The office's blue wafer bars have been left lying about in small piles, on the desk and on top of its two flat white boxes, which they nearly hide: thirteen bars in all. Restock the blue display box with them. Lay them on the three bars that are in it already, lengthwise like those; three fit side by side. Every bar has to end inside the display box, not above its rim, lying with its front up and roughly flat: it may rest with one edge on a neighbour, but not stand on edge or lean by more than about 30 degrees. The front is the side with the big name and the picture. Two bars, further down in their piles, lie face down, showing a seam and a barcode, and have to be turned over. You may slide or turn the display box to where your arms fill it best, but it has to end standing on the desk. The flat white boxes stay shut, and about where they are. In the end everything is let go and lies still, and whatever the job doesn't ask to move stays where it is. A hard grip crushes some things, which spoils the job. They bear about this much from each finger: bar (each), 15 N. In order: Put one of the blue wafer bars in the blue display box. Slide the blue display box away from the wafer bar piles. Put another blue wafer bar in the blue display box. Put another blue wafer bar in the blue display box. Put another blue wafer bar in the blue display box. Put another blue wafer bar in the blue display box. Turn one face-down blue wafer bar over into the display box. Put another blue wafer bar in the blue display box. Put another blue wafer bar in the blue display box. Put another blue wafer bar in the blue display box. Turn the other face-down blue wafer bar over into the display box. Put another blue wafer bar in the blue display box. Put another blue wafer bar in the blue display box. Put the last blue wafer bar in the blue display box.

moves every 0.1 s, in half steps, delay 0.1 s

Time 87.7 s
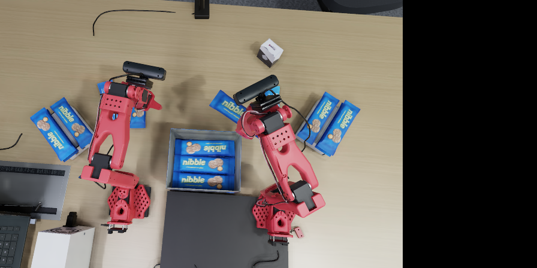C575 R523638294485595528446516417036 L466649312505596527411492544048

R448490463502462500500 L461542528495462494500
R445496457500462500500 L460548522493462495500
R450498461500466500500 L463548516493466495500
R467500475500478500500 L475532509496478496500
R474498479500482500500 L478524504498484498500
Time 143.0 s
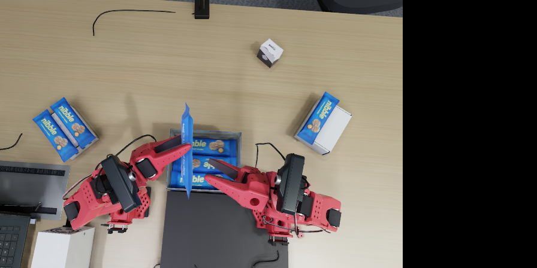C575 R503602261405486529494420441052 L496601274588484545485580558036

R502496498497498506500 L500494482497510494500
R502494498497498506500 L501496486497508494500
R500494500497498506500 L501496488497508494500
R500496500497500506500 L499494486497508494500
R502494500497498506500 L499494486499508494500
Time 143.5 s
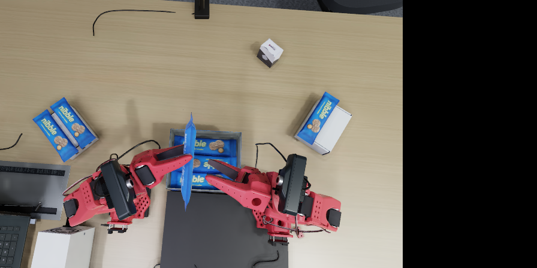C575 R503601260406483528498418442052 L497600269591482537493582557036

L499494488499508494500
L499496494500504496500
L498498498
hold
L498498500
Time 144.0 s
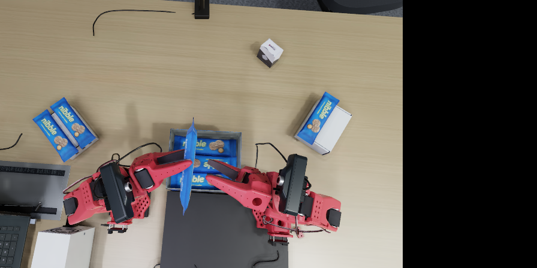C575 R504600260406482528499418443052 L497600268592481533497583556036

L496496500
L496496498
hold
hold
hold
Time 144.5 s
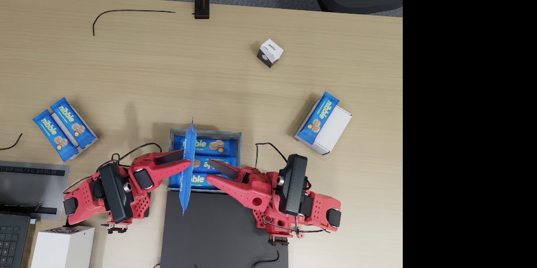C575 R504600260406482528499417444052 L497599267592480533498582557036

R492492501 L506496503
R484486502502498502500 L515490507
R482488502 L519494508
R486488501 L515490507
R488492503500500502495 L513492507
R490494503500500502495 L511494505
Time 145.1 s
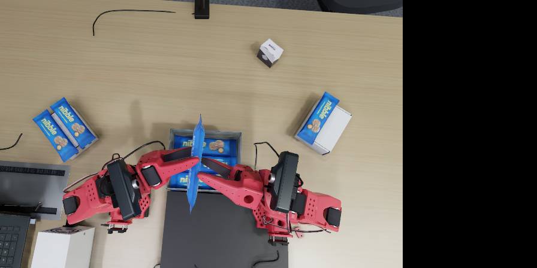C575 R500599261406482528499417444051 L500599269592480533497583556036

R496500504500502500488 L504496504
R501504506500504500488
R501506506500502500488 L500496502
R500506504500502500488
R500506504500502500488
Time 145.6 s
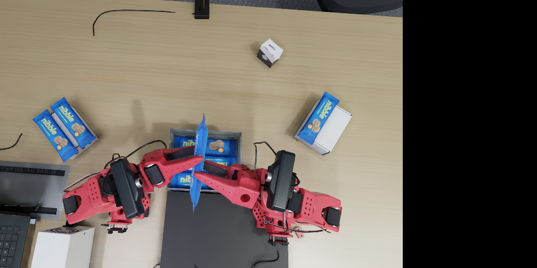C575 R499599262406481528500418443036 L501599269592480533498583556036

R498504504500502498488
R498504504500502498494
R500502504500502498494
R500502502500502498494
R498504502500502498504
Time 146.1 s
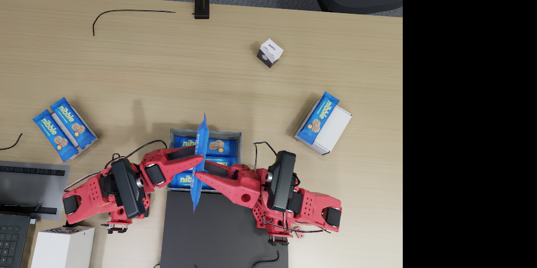C575 R499599262406480528501417444035 L501599269592481533497583556036

R498504502
hold
L498502500500500498514
L500508502500498500514
L498512504498498502511
L494514503
L474516499498494504500
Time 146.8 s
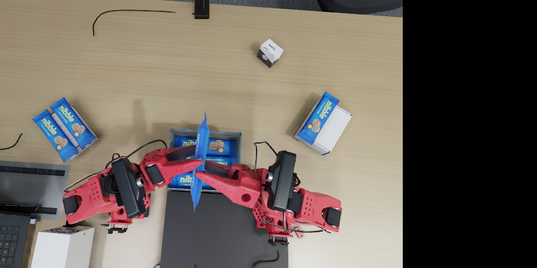C575 R499600262406480528501417444035 L501599269592480533498583556049

L457522496499492506500
L470528523493480511500
L491540551490470521500
R498504504505504491500 L494542557488468523500
R495506509510506483500 L490540555486468523500
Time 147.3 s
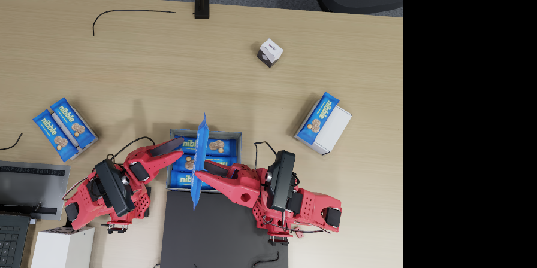C575 R499600262406481529499418443035 L493601275586483549486584553049

R491514511515508474500 L483536554488468523500
R493514511519506474500 L477528551492468521500
R491516513517506472500 L475530551490468521500
R493516515517506470500 L475530549490470523500
R495516513517504470500 L473530547489472527500
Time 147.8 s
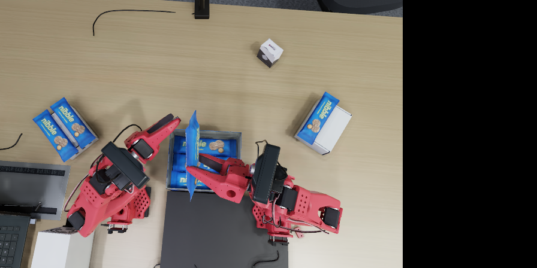C575 R496607265406502533475429434035 L488609288569502573459584536049

R495516513517502470500 L468530545489472527500
R497518512517502470500 L466528544489472527500
R497518512517500470500 L466528542487474529500
R499518512515498470500 L462528540485476530500
R499518510515498470500 L460528538483478530500
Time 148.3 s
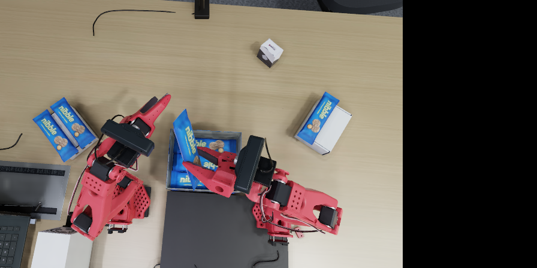C575 R494613269410526536456451425035 L479614300546522586434574516049

R501518510515496468500 L457530536481478530500
R501518512515496468500 L455530535481480528500
R503518510513494471500 L451532531479480528500
R503518508513492469500 L447534530477482528500
R505516510513490469500 L442534526475482527500
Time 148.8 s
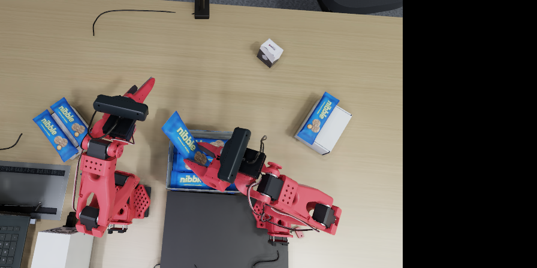C575 R495621271420548536449476418035 L467620309520543588418556491049

R505518510511490471500 L440536522472482523500
R505518508509490471500 L437536516470484521500
R507516507509488471500 L437536512470484519500
R505506506506492483500 L460524506481492512500
R504508504504492483500 L460526502479492510500
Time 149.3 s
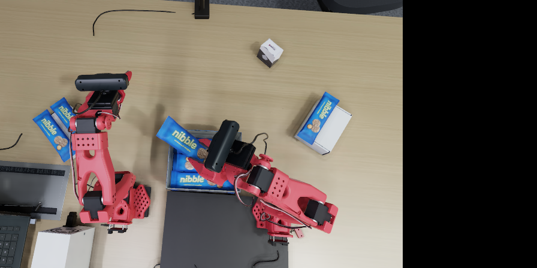C575 R496627273433566534453497412035 L452627315497563578412536468049

R506514503506488475500 L442534502471488511500
R504508504504490481500 L456528498477490508500
R506506503504490483500 L457528494477492506500
R508510503504488478500 L443536490471490507500
R506508503502490484500 L451532491474492505500
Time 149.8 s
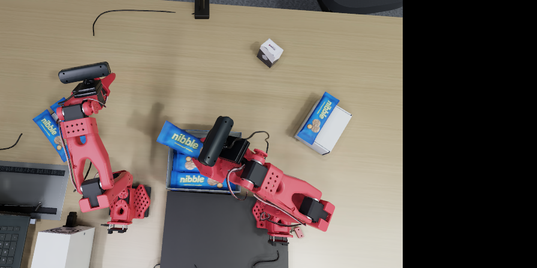C575 R498631274444578530462508408035 L439633315485575564414522454049

R506506503502490484500 L454530487474494503500
R510512503502486478500 L446536479470492503500
R506508503502488482500 L452534481474492501500
R506508501500488484500 L455536476476494498500
R508508501502486482500 L449542469472492497500
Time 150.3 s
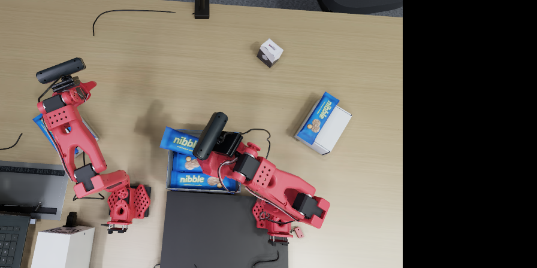C575 R500634275457587525474515405035 L426640312478586546418509444049

R510508501500486482500 L451540469473492493500
R508506501500488484500 L459540470477494494500
R506506501499488486500 L467542471479496494500
R506504501499490488500 L471540473481496492500
R506502501499492492500 L478530478485498493500
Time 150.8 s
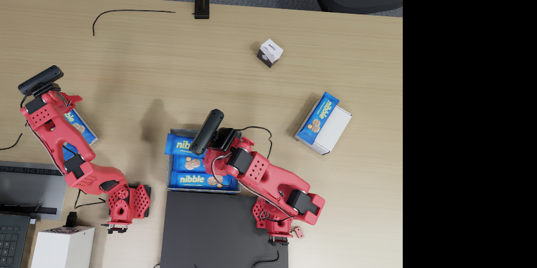C575 R502638275469593519488516402035 L414650306479594527422501437049

R504500502499494494500 L484520483492500497500
R502498500500494496500 L492520485491500495500
R502498500500494496500 L496522484489500493500
L496522484491500495500
R500498500500496498500 L499520486491500495500
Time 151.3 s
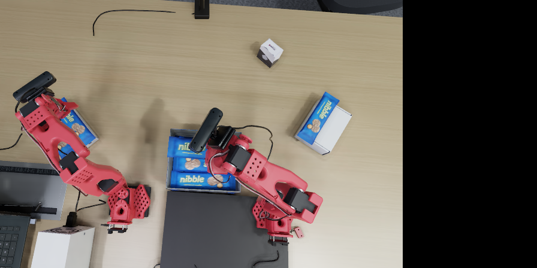C575 R504638275474595517494516401035 L410654303480595523423500436049

R502500500 L501520486491500493500
R502498502500496498500 L500520484491502493500
R502500500 L500520484491502495500
R500500500500496498500 L503518486491500493500
L505514489493502495500
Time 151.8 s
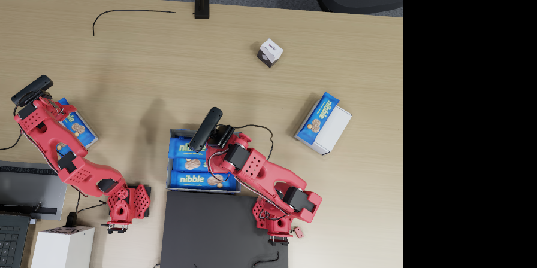C575 R504639275476596516496515401035 L409656301481596520424499435049

L505510491494502497500
R500496500 L505508491493502495500
R500496500 L505508493496502496500
L503508494
L503506494
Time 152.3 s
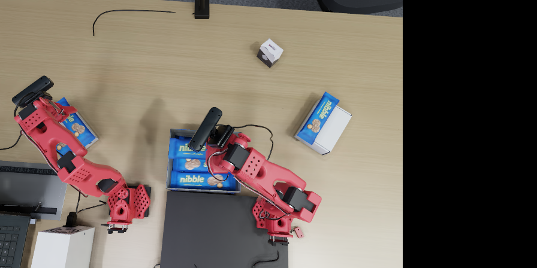C575 R504639275476596516497515401035 L409657301482597519424499435049

L504502496
hold
hold
hold
hold
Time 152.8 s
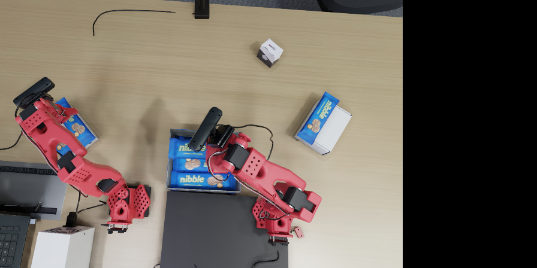C575 R504639275476596516498516401035 L409658300483597518423499436049

R500528504495502494500 L500512500
R501558508493502489500 L500522500500498498500
R503568510493502487500 L500524500
R503558510495500490500 L500524500
R503538508497500494500 L500520500
R503526506 L500518500
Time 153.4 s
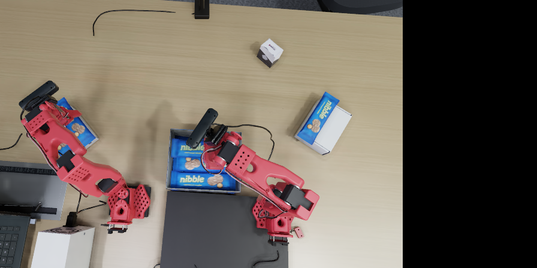C575 R504650277483598513497512401035 L409662300484597518423499436049

R500514504500500500514 L504510502500500500494
R502508498500500500507 L509504505500500500494
R498500496 L507500507502500500488
R495494494500500502500 L505498508502500500488
R495470494503500506500 L505498508502500500488
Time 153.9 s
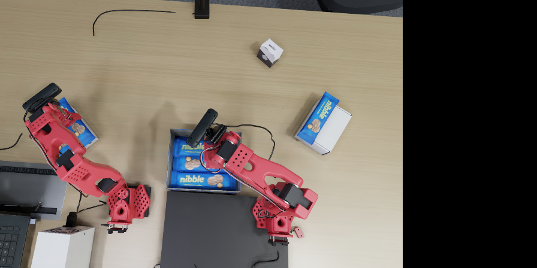C575 R504652278484598512497512401042 L410665300484597517423499436040

R494448497505500510500 L503500506502500500488
R507436505507508511500 L503498506502500500488
R521436512507514511500 L503498506502500500494
R517454510505512510500 L503498506502500500494
R528484523502522504500 L503498506502500500494
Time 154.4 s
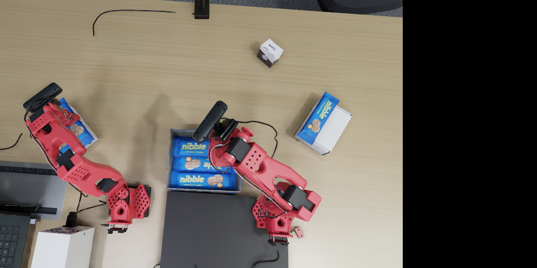C575 R506639279478596518492516402042 L410665300484597517423499436035

R546502536500534500500 L502498504500500500504
R554506537498538500500 L500468504502500502500
R553506531498536500500 L501440506502502502500
R534504517500522500500 L497452508504502504500
R527504513498520500500 L518462516505516506500
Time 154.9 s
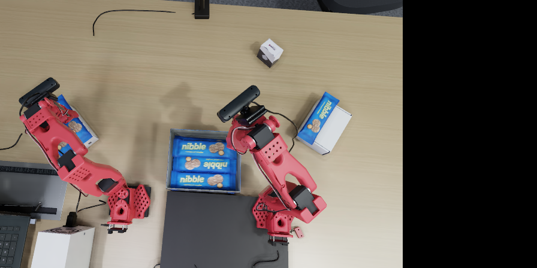C575 R517637287482595525466517408042 L411659301485597517423499437035

R536506518498528500500 L540456522500528504500
R530504515498524502500 L532460521502524504500
R530506517498526502500 L536476518500528504500
R539506524498534502500 L551480523500538504500
R541506528498538504505 L561480522500540504500
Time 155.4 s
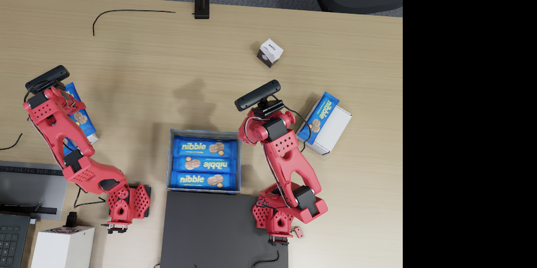C575 R526637292486595528446516418042 L420652306488597520411498454035

R537506526498538504505 L558480518502538504500
R535508525498536504506 L560480514502540504500
R533506527501536506500 L559482510502540504500
R533508527499538506500 L559482506502538504500
R535510525497538506500 L561482502500538504500
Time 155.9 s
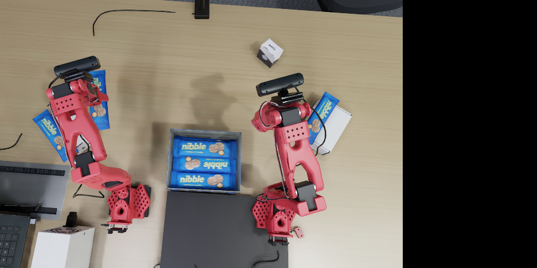C575 R536639298493596528421512440048 L436646311492596527401495487035

R536510522499536506500 L560484498500540504500
R536510522501536506500 L558484496502540504500
R536510520501536506500 L558484492502540504500
R538510518498534504500 L557484488502540504500
R538510516498534504500 L555484484502538504500
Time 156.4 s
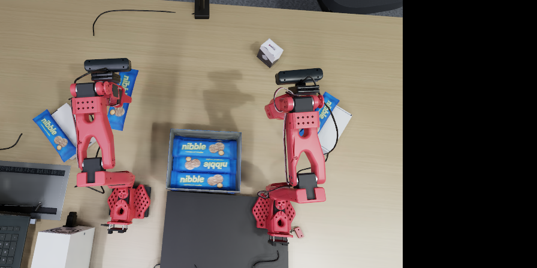C575 R546642304499596527405508469048 L452642310499595530403492522035

R538512514501534506500 L555486482502538504500
R537512512500532504500 L554488478502540504500
R537512512500532504500 L554488476500540504500
R537512510500532504500 L554490474500538502500
R539512508500532504500 L554490474504540502500
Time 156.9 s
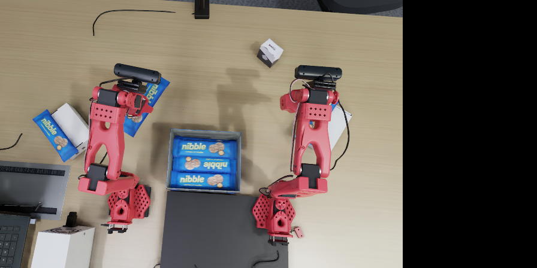C575 R556645307503597525400504498048 L467639305507595530417489554035

R539514506500532504500 L553490470504540502500
R539516506502530504500 L551492467502538502500
R537516504502530504500 L551496463500540502500
R536518502500530504500 L551496463500540502500
R536522500498528504500 L550498459500540502500
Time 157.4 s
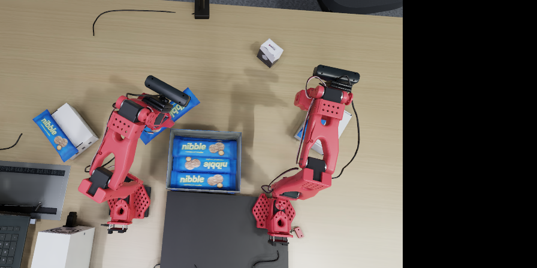C575 R566648308507597524403501525048 L482637297517594528441487580035

R534526497496528504500 L550498455502540500500
R532526495498526504500 L547498451502540500500
R530524497500524504500 L543500449500538500500
R528524495500522504500 L539500448500538502500
R522522496500520502500 L533500450500536502500
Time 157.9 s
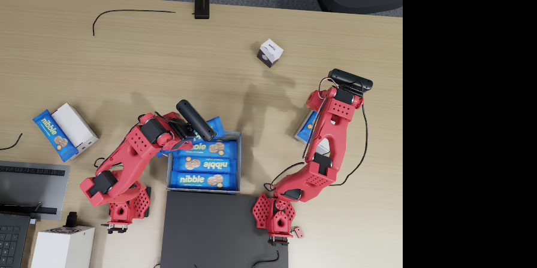C575 R575653307509597522411498546048 L495637284525595521472487595035

R512518497498512502500 L521498468500522500500
R506514495498508502500 L513500473500520500500
R506512497500506502500 L513500471500520500500
R506510497498506502500 L513500473500518500500
R504508498498506502500 L510500477500516500500
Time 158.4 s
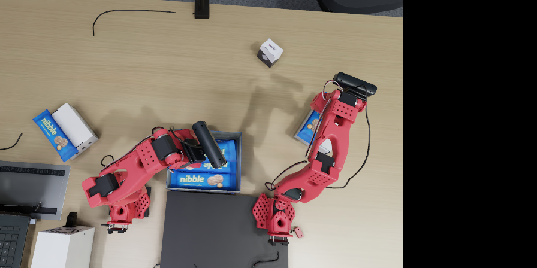C575 R578656307510597521416497553048 L500637275529595515492487599035

R502508498 L506500483500512500500
R502508498 L505500485500510500500
R504506498502506500500 L505498485500510500500
R504508500502506500500 L505500485500510502500
R502508498 L505498485500510500500
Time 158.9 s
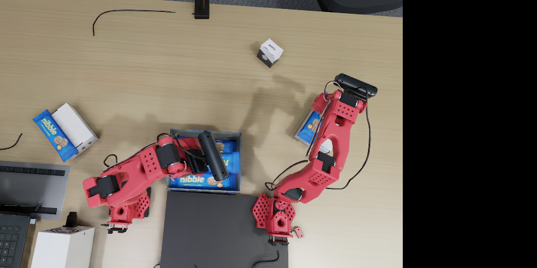C575 R579657306510597521417497556048 L502637270530595512501487599035

R502506498498504502500 L503500486500510500500
R500506498 L501500492500506500500
R500504498
R500506498
R500506498
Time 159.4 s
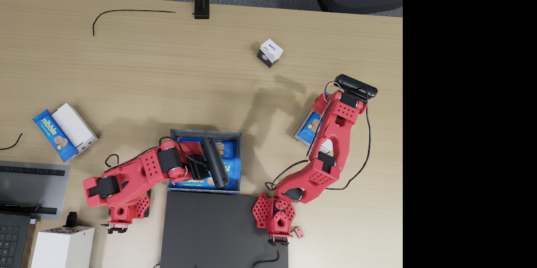C575 R580658306510597520418497557048 L503637268530595511506487599035

hold
R500514500 L502518500498500502500
R500524500 L502536502497496506500
R498528498 L498554498493496513500
R500526498 L497566494494498517500
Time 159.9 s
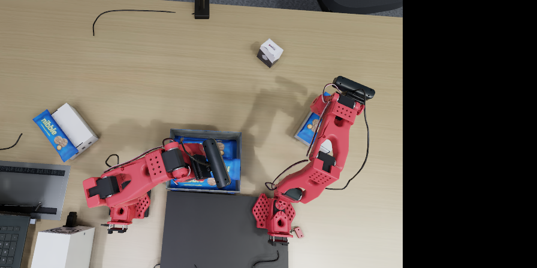C575 R580660306510597521418497557048 L503642268527596510506488599035

R500522498 L497550490495498511500
R500518498 L497532488496498504500
R502510498500500500494 L499520492
R504502498502498498494 L499514494
R504500498502498498488 L500508498500498500514
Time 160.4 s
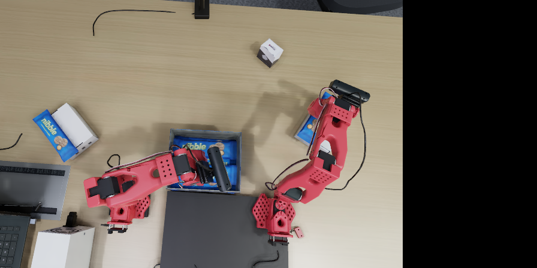C575 R580664306510597520418497558046 L503652266521597507507491599035

R502500496500498500488 L498504500500498500506
R502498498500498500488 L498498502
R498502498500498500488 L498496504
R498502500500498500488 L498482504
R498502500500496500494 L498468502
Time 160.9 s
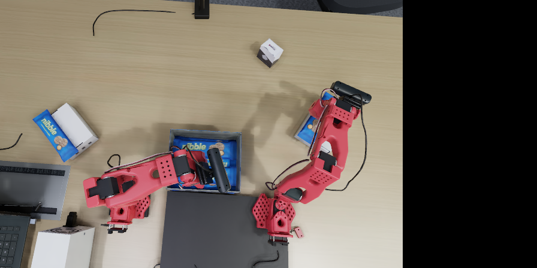C575 R581664306511597521419497558035 L502652266521598507507492599042

R498500498500498500494 L503476506500500500494
R498500500500498500494 L503492508500500502494
R500474502500498500504 L501500510499498508488
R501446506 L499500512497496510488
R501440506 L501500514497498510488
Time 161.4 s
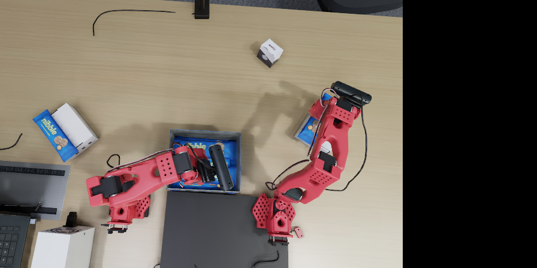C575 R581662305510598519418497558035 L503648267518598506507493600031

R498446504 L501500514497498510488
R498468502 L499504514499498508488
R500484504 L499506512499498506489
R500492502 L499514508498498504491
R500494502 L501518506500498500492
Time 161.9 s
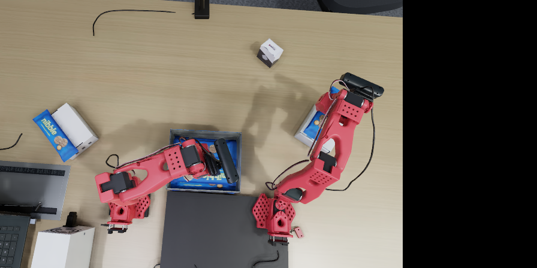C575 R581655305510598520419497558035 L503649269511599504507495600012

R500494502 L498522504
R500494500 L496522502
L497512512500498502520
L498502522500498502521
L498500524500498502526
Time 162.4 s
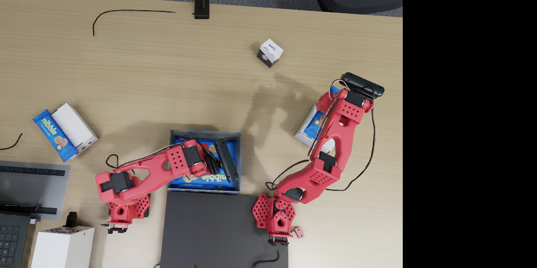C575 R581654305510598520419497558035 L503653270511599505507495600013

L500500522500498502515
L502472516504500496508
L501442510507500487500
L499432512512498477500
L496430517515496468500
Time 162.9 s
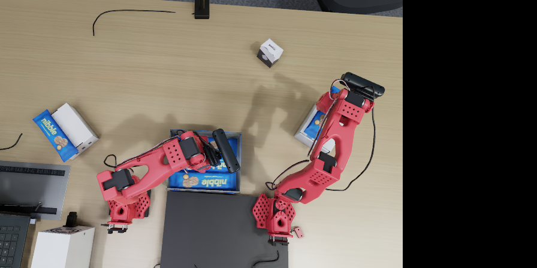C575 R581654305511597520419497558035 L503646273516598507507492599032

L477458534510480481500
L463484552505466491500
R484498504498488500500 L453498557502462498500
R468496505496478498500 L451502553500462502500
R453490509498468498500 L447502550500462502500
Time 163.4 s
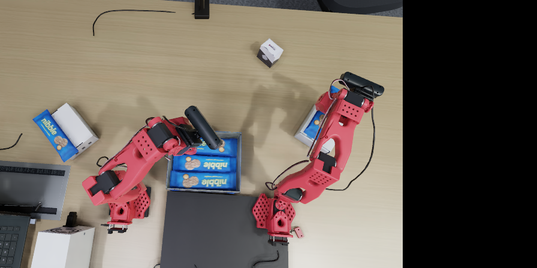C575 R579653306510597520416497554035 L496637284525595520482484597032

R446486507498464496500 L444502546500462500500
R444488506498460496500 L442502542500460500500
R446488501498460496500 L442500538500460500500
R446488499498462496500 L443502536500460500505
R445488497498462496500 L443504534500460498505
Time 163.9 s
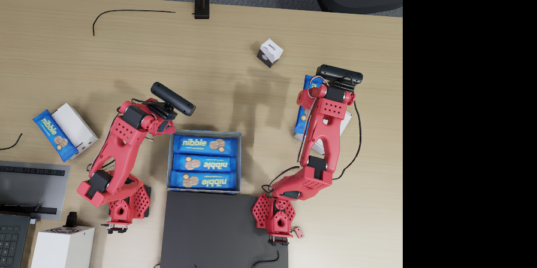C575 R566648308507596525403501523035 L481637295517595527450484585033

R447490493498462496500 L443502534500460498507
R449490491498462496500 L441502534500460498505
R448490487498460496500 L441506532498458498507
R450490487500460496500 L441508530498458498505
R452492485500462496500 L441506528498460498507
